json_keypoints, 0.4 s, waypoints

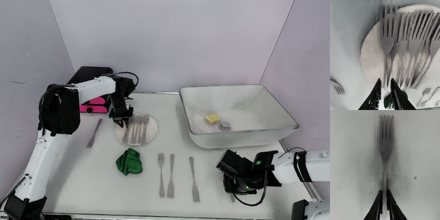R 158 -252 19, 33 -1 -94, -3 -100 0, 7. L 426 202 49, -3 -6 -100, 0 -100 6, 17. Camera -166 4 677, 75 1 -66, 3 -100 2
{"right": {"points": [118.0, -250.3, 131.7, 158.3, -238.1, 18.5, 157.6, -265.1, 18.6]}, "left": {"points": [429.6, 210.2, 168.4, 426.1, 183.8, 49.9, 426.1, 221.1, 47.5]}}

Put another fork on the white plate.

{"right": {"points": [55.3, -186.0, 214.7, 121.4, -167.8, 115.7, 121.4, -187.7, 114.1]}, "left": {"points": [398.8, 344.4, 179.2, 426.1, 314.7, 62.0, 426.0, 376.3, 62.6]}}
